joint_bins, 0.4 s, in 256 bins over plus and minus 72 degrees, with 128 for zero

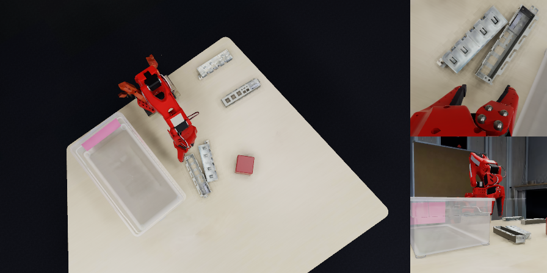R joints -1 -18 54 41 -63, 174 -8 61, 23 1 -97, 43 -90 9, 47. Camera 378 -87 1436, -15 10 -98, 56 83 0

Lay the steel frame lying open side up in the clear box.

128 150 106 137 104 105
